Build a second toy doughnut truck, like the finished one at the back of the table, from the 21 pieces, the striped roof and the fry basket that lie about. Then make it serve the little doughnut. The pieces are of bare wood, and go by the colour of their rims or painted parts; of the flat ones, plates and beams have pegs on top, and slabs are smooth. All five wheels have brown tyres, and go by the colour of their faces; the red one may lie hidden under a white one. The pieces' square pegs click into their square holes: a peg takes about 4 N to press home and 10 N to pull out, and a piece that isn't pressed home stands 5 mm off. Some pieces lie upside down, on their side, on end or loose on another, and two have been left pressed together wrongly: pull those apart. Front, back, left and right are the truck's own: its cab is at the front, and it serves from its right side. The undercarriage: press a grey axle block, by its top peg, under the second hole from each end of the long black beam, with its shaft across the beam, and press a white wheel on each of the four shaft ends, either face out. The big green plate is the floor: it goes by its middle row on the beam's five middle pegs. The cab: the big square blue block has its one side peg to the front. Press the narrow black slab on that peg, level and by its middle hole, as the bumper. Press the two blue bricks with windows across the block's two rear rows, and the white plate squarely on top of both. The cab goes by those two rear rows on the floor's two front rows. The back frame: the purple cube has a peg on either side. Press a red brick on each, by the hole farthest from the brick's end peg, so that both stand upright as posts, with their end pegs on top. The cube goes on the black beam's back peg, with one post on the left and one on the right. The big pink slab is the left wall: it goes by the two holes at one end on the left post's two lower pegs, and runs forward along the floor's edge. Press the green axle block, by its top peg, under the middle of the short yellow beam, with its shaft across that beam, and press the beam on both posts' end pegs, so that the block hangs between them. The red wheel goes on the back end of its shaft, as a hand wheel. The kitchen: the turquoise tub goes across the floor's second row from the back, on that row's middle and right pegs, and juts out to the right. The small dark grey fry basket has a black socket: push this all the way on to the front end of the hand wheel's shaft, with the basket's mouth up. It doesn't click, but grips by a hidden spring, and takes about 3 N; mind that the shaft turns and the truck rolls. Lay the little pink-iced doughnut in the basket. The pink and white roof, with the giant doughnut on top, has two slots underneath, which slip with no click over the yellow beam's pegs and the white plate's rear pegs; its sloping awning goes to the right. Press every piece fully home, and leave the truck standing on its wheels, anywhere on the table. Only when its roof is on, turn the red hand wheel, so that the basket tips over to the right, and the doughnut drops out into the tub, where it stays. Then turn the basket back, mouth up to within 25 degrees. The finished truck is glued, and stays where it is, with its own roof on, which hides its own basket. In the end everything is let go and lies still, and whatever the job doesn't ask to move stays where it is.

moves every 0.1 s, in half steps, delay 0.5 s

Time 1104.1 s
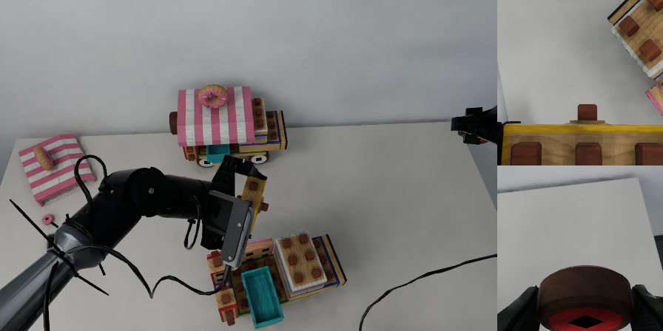C558 R588621344511578561599492493051 L500643318565571528475554420095

R447460489520488503490
R447460485520488505490
R441458479520486507490
R429452474524484509490
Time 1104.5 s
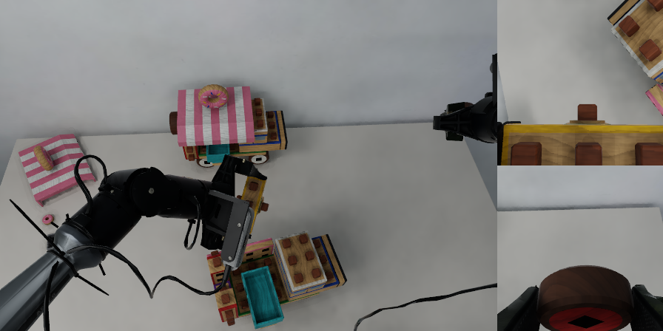C558 R578616344505573568600492501051 L500643318565571528475554420095

R451458479520488507490
R451458477520488507490
R445456471520486509490
R432452462523482513490
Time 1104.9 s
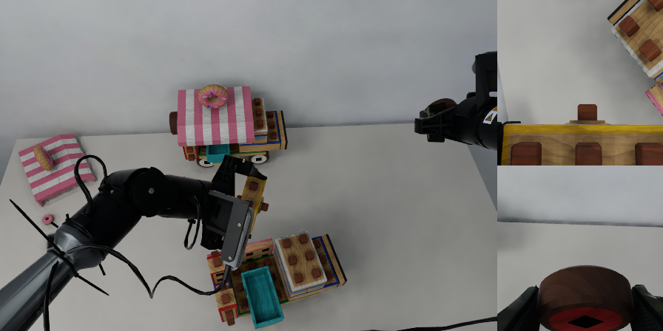C558 R567611341497568574599495510051 L500643318565571528475554420095

R453460471520486509490
R456458468519486511490
R448456461519484513490
R436452453521480515490
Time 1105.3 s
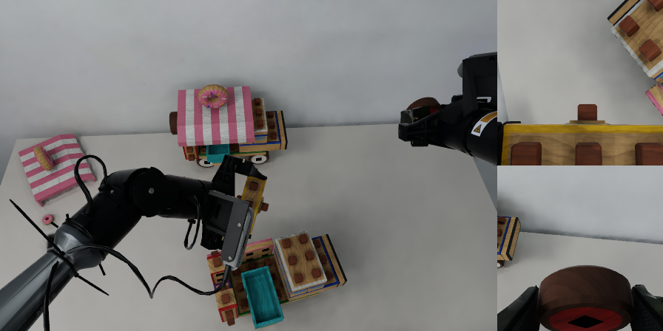C558 R557607337487562578598498518051 L500643318565571528475554420095

R456460466517486513490
R458462460517484513490
R455462452517482515490
R447458443517478517490
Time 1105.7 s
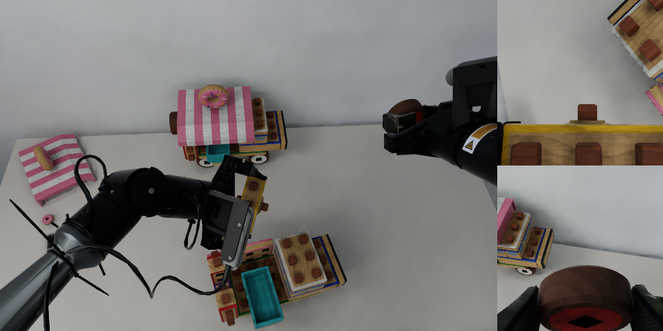C558 R547601331475554581596502529051 L500643318565571528475554420095

R447484443511474513490
R451514445504472506490
R458528456500474502490
R472546470496476496490
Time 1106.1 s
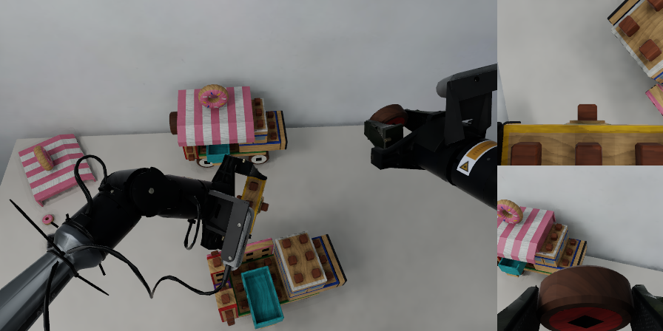C558 R540598325465548581593504537051 L500643318565571528475554420095

R485558483495480490490
R491568489491480485490
R498544496494488492490
R502550498492488492490
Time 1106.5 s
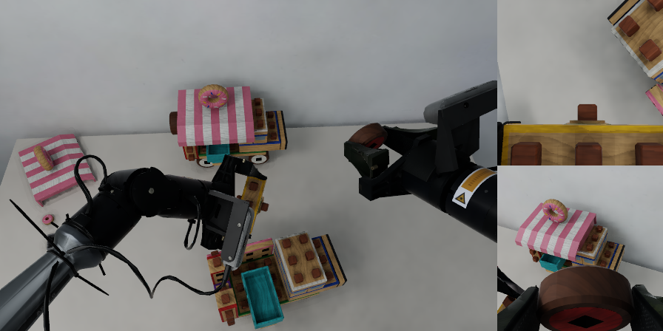C558 R532600316452546575586508550051 L500643318565571528475554420095

R504566498489488489490
R506584498485484487490
R504564498487488489490
R506564496486486493490
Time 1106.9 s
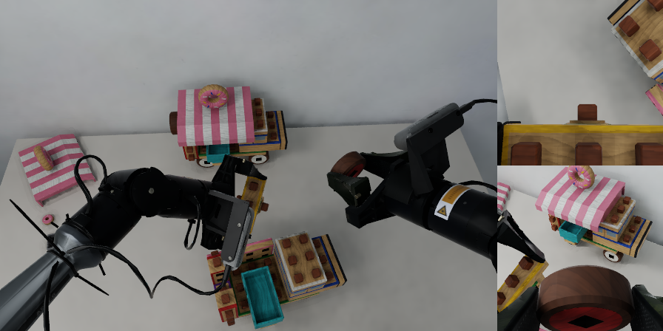C558 R529610314447553566580506559051 L500643318565571528475554420095

R506568494486484497490
R506574492486482497490
R505574490486480501490
R505568488488480505490
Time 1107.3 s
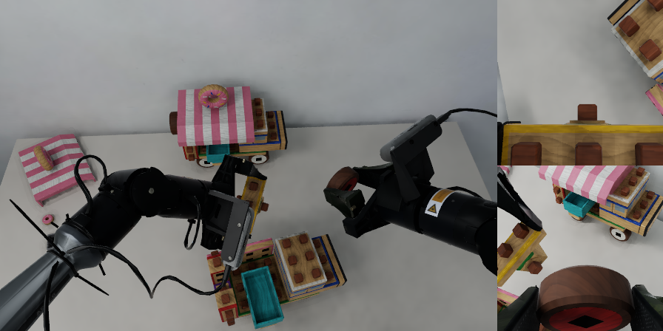C558 R530621314446561558576507564051 L500643318565571528475554420095

R505552490492484508490
R502536492496488508490
R490522495500486508490
R478516499500484508490
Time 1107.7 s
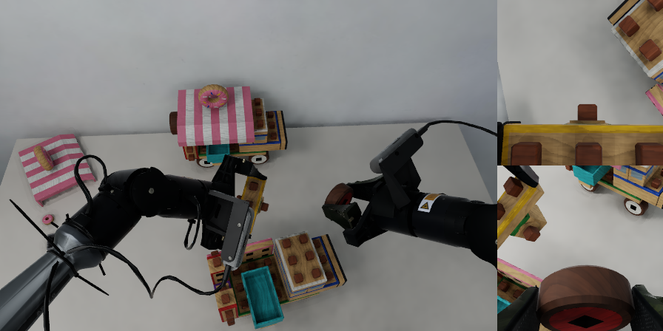C558 R531634313442567546570512571051 L500643318565571528475554420095

R456518500499474514490
R442522501501468518490
R428526502505462522490
R428524502507464524490
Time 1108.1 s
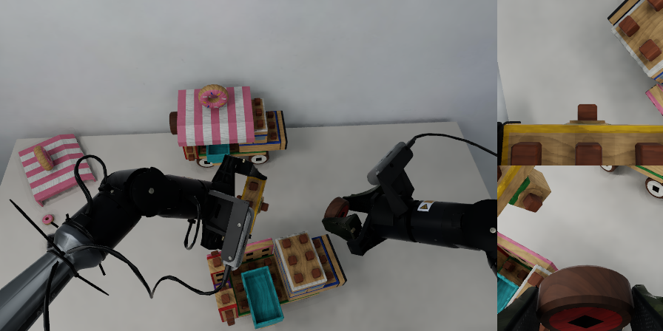C558 R531640312436566540564516575051 L500643318565571528475554420095

R446514499505472518490
R454508500505480516490
R460506502505484516490
R462506502507486514490
